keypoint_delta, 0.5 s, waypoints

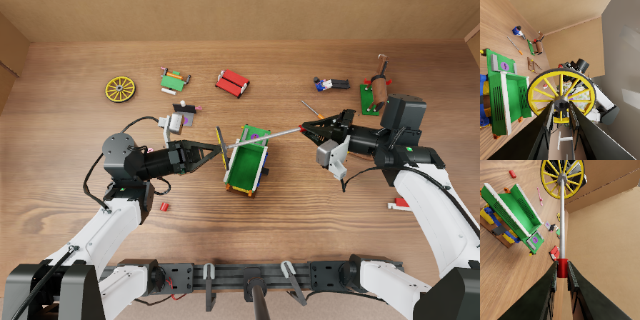R 151 563 266, -87 32 38, -11 -87 49, 16. L -57 559 212, 97 3 25, 9 -97 -24, 23. Camera 791, 0 95 32, 100 0 0

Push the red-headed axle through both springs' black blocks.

R500500500498486508502514492 L515501505497522508501478496
